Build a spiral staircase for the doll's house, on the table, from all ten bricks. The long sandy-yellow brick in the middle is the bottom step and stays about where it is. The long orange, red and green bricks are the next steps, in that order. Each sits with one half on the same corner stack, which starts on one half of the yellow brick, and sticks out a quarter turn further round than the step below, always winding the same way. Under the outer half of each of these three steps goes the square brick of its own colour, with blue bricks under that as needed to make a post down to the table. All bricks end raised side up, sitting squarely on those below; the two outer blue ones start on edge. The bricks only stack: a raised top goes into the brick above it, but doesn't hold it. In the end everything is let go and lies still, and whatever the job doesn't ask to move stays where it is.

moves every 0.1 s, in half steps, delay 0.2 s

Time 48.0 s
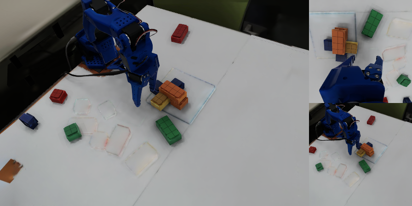C553 R479620342506600495557501582048

R428500488496492501500
R430498491496492501500
R430498497497494503500
R427500502497492503500
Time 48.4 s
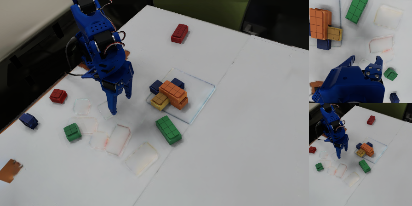C553 R466620338505600494551503586048

R429500504497494503500
R431502511497494503500
R430502518497492503500
R433502519497494505500
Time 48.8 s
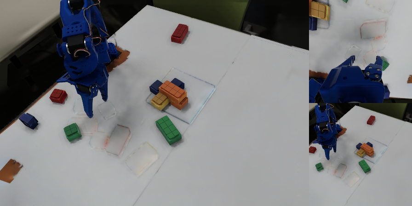C553 R452621339503600493545505589048

R434502525497494505500
R433502531497492505500
R440502532497494505500
R443504539499494504500
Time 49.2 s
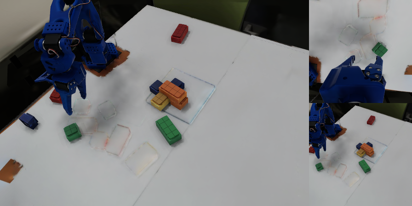C553 R438622344501600492538507592048

R445504545499492506500
R450502542499494506500
R462504539
R471506535501498504500
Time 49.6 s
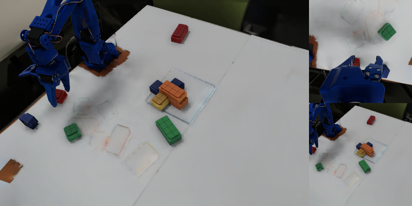C553 R427623352498600492532508594048

R478506530499496504500
R483504524
R486504520500498502500
R487502517
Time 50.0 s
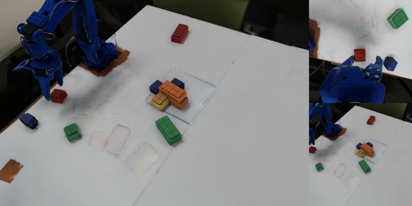C553 R422624357497600493530508595048

R491502516500498502500
R496506509500498500500
R499512504503498497500
R501516504505498495500
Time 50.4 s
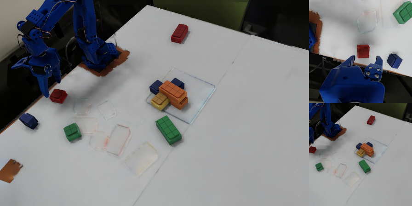C553 R420625359496600493529508595048

R501512504
R501506504
R501502504
R501502504
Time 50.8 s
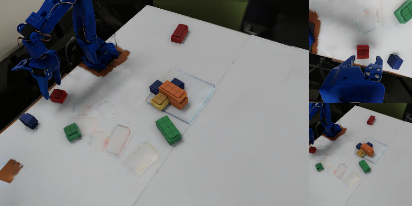C553 R420627359496600493528507596048

R501502504
R501502504
R501502504
hold
hold
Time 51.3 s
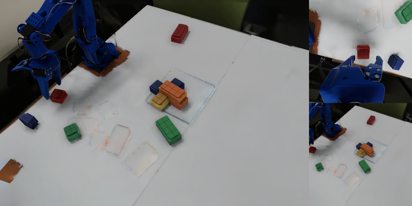C553 R420627359497600494528507596048

hold
R500510502503500497500
R500522502507500494500
R504526499506498492500
R507526494507494494500
R507518494503496497500
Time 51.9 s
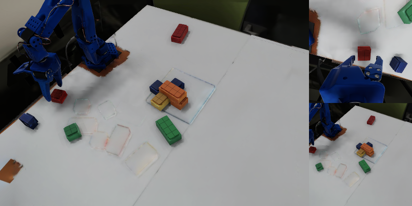C553 R420630359499600497528503596048

R503512497
R502506498
R502504500
R502502498502498500460
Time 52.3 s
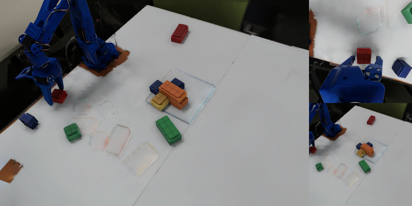C553 R420633359500600498528502596048

R502502500502498500460
R502500498500498500465
R502498498500500500471
R502498498500498500471
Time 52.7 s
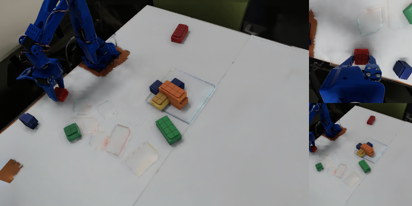C553 R420633359501600499528501596031

R500500498500500500471
R505474487493496506490
R513448475488492509490
R530454460489482507490
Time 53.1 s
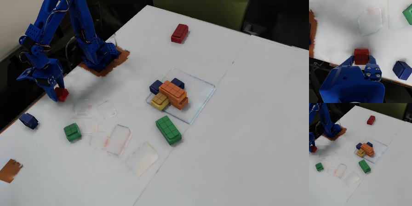C553 R421633359502600500525499597031

R542470452493476504490
R542482460496476501490
R547486463496476501490
R558488465498476498490
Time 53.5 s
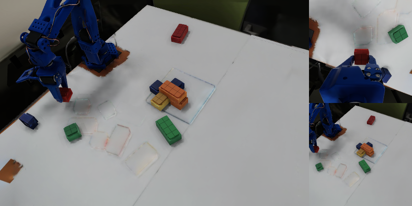C553 R429625351499600494509506599031

R554490467498476498490
R557490473498476498490
R565492479500474498490
R565492479500474498490
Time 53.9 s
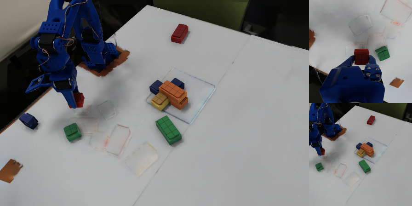C553 R440623344501600492491508599031

R567492487500476498490
R570492492500476498490
R570492494498476498490
R570492501498476498490
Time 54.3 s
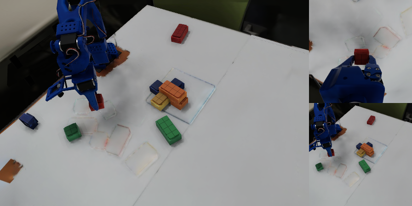C553 R455622342503600492472508596031

R570492509500476498490
R570494511500476500490
R544496506500486500490
R544496513500486500490
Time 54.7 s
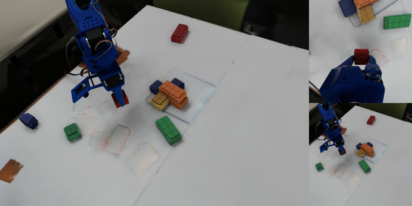C553 R469620343506600492455510589031

R556494522500482498490
R567492526500476498490
R542494515500486500490
R539496520500488500490
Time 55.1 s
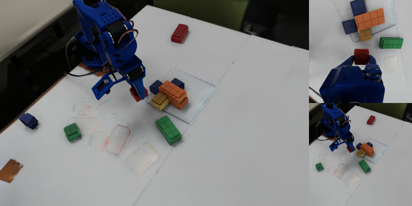C553 R480619347508599493444510582031

R550494532500482498490
R560494540500478498490
R539496526500488500490
R528500524500488500490
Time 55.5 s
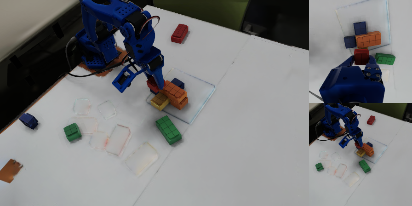C553 R490619352509599494434510574031

R528502526500490500490
R529500528500490498490
R525500521500492498490
R520500518500492500490
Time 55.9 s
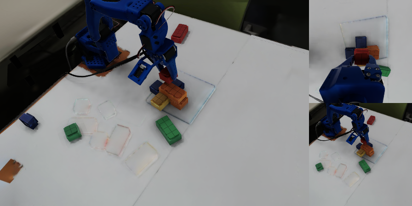C553 R496619358509599495427510568031

R515500513500494500490
R513500511
R510500508
R504504499
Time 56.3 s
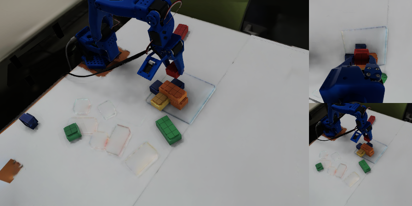C553 R499619361510599496424510564031

R498508492500504500490
R497510488500506502490
R498508490
R499504494
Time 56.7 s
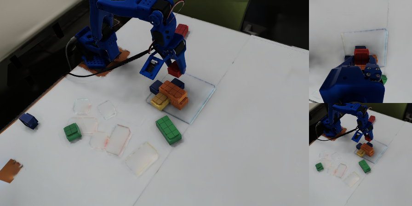C553 R500621362508600497424509564031

R499500496
hold
hold
R499500496
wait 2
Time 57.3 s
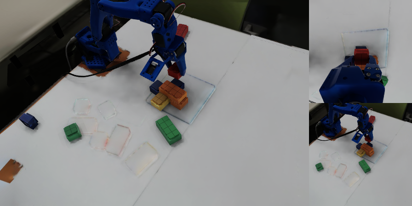C553 R500621361508600497424508565031

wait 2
R497512497503500503490
R497520495503498505490
R497520497504498507490
R498516498503498505490
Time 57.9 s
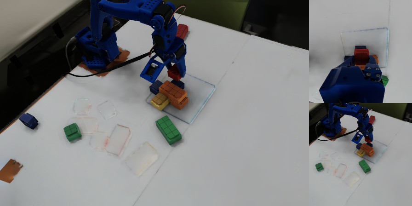C553 R499623360506600498425506566031

R497514497
R497514495503500503490
R497510497
R496514501
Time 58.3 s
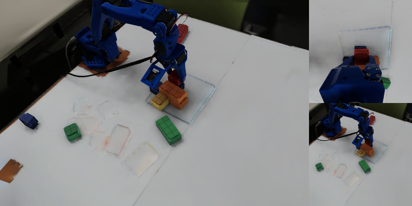C553 R499626360504600499425504566031

R500512500500500502490
R500510502
R498506500
hold
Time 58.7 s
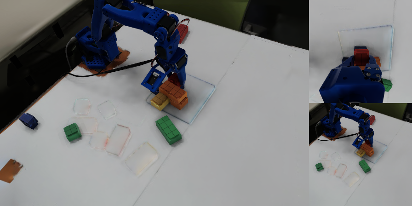C553 R499628359503600500425502566031

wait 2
R495498503503502503490
R491494506503504505490
R497500503
R500506500
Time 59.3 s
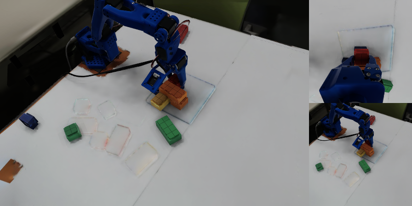C553 R498628360502600501425501566031

hold
hold
hold
hold
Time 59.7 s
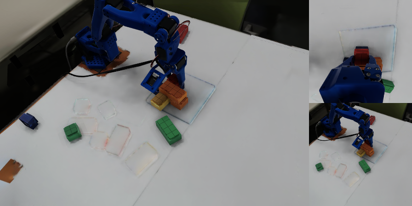C553 R498628360501600501425500566030

R497500503503500503514
R495500503503500505512
R498488509500498502510
R497474515500494498500
R489454488493496487500
R476440458487500480500
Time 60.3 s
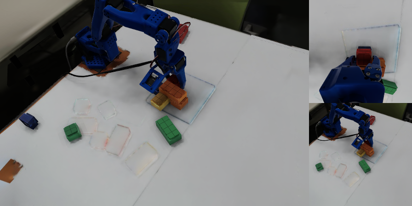C553 R497628360499600502425497566041

R467460444483500481512
R462482441482500484512
R459490444483500487508
R453492447481500490500
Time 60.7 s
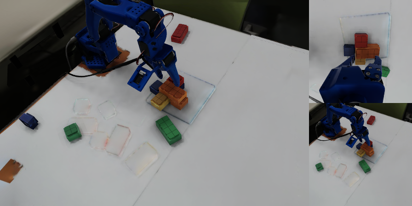C553 R491621351510599493425512565050

R448494450480500492500
R446494453478502495500
R443496457479502497500
R440496462478500501500
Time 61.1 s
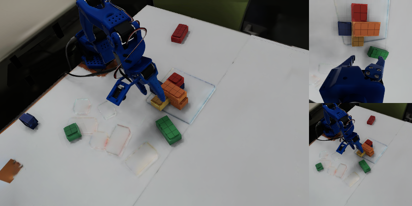C553 R481620340515597479426525563052

R441496464478502503500
R438496469478502503500
R433498474479502507500
R433498474479504509500
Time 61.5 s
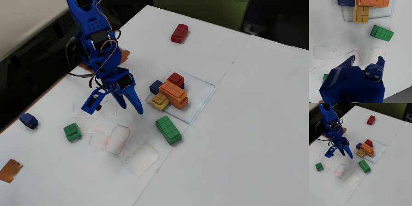C553 R468621332514593465426533559052

R432498480478502511500
R429498485478504513500
R429498487481506515500
R429498493484504518500
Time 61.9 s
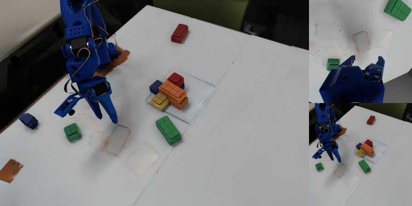C553 R454621327506587451425536555052

R426498500484504520500
R433498501484506520500
R433496505486506522500
R430498509489506523500
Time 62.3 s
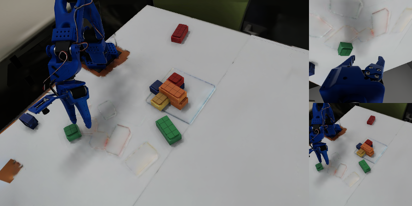C553 R439622326493581441422533554052

R439498510488506521500
R438498514491506523500
R433498521494508526500
R445498519495508522500
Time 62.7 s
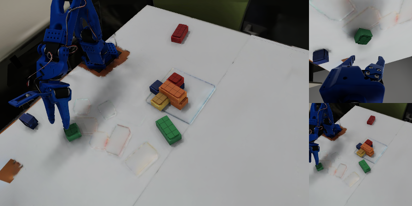C553 R426622328478574436420524555052

R449500522497506521500
R448502526499506523500
R454504525500506520500
R472502514501504512500
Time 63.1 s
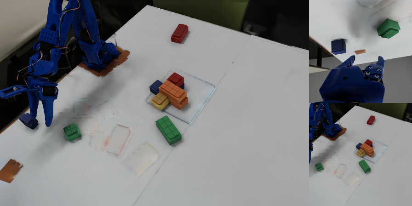C553 R414622332463567436420512559052

R481504515502502510500
R479504515503502512500
R481506515502504510500
R484506512504502507500
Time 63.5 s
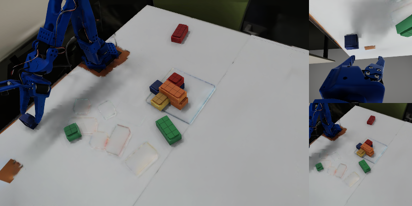C553 R408622335454562436421505561052

R488508511503502505500
R490506508501502506500
R490506508503500505500
R490504508504500507500
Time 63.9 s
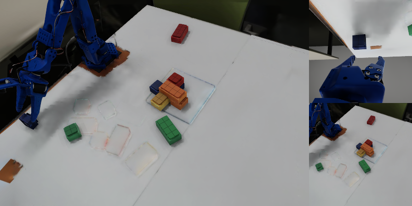C553 R405622337450560437423501563052

R492504508503500505500
R497504505
R500504502
hold
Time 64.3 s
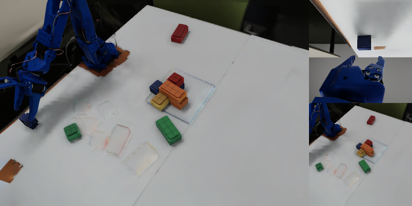C553 R403623338447558438423498564052

hold
hold
R500514502
R500526502
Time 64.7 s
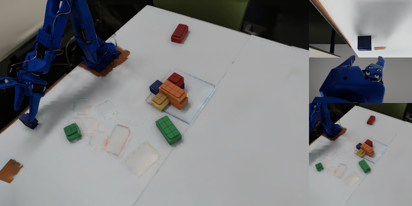C553 R403623338447559438423498564052

R503526503
R506518499
R507514496500496500500
R509514496
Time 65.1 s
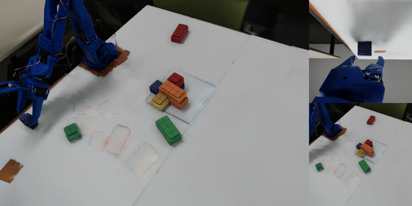C553 R403627338447558438423498564052

R509516496502496498500
R507510496
R505508497
R505510497
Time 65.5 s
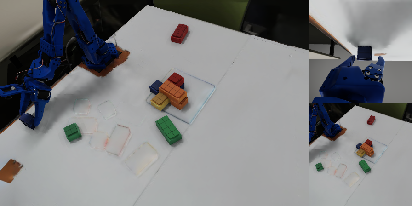C553 R403630338448559439423498564052

R503508497
R506506499
R503502497500498500460
R503502497502498500460
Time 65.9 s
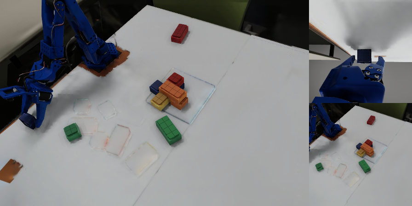C553 R403631338447559438423498564052

R503500497500498500460
R503500497500498500471
R503500497500498500471
R502500500500498500471
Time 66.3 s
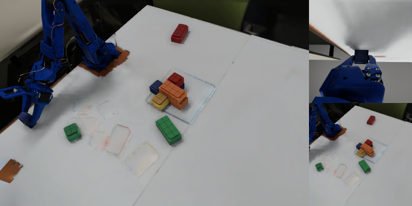C553 R403631338448559438423498563031

hold
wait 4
R511480493494502491490
R520460487488504484490
R533460480483506477490
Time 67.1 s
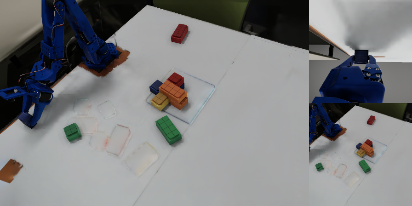C553 R405631338450561439422499563031

R539466475477508472490
R546478477481506469490
R547484481483506469490
R549486483483506469490
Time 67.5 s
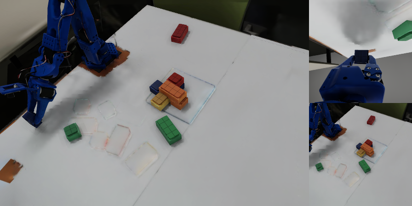C553 R413625334459562433427522565031

R549488483484506467490
R548490487486508466490
R549490489488506466490
R549490491490506465490
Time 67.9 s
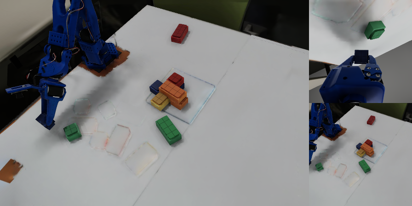C553 R423624331472564428439546565031

R550488493490508465490
R552490496492508465490
R551490497495506466490
R549490499496508466490
